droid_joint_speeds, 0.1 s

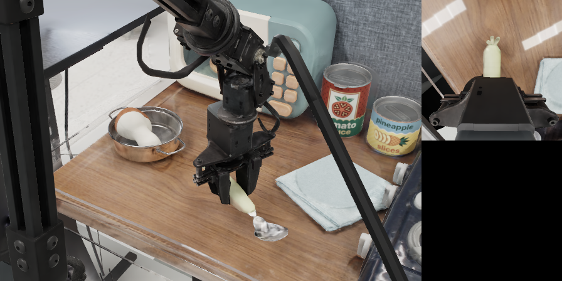R joints 3 7 32 4 50 -66, 270 12 51, 1 1 -100, 91 -42 0, 22. Camera -133 -217 444, 69 44 -58, 54 -84 0

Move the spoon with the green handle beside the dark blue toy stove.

[-0.67, 0.12, 0.02, 0.03, -0.05, -0.18, 1.00]
